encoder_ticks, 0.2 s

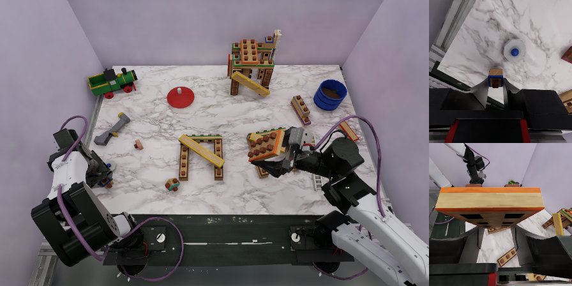R joints 26 40 26 15 -45 -8, 193 -81 252, 32 95 0, 94 -32 15, 63. L joints 33 74 42 -41 -1 -11, 188 429 44, 22 17 -96, 70 -71 3, 31. Camera -107 49 848, 48 -1 -88, -1 -100 0
2348,2506,2345,2222,1541,1954,63,2423,2893,2530,1577,2031,1926,31

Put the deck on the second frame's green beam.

2348,2506,2345,2222,1541,1954,22,2425,2891,2528,1578,2019,1926,0
